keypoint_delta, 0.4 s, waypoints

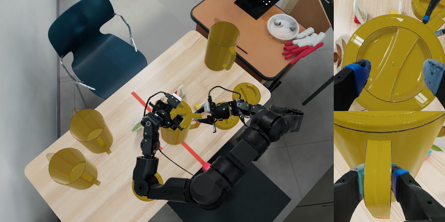R 121 1200 438, -91 41 -7, -8 -1 100, 14. L 31 1099 426, 43 74 51, 76 1 -65, 53. Camera 1415, 0 93 36, 100 0 0

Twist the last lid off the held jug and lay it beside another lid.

R500500499501503512503504484 L501501506499500498508501494
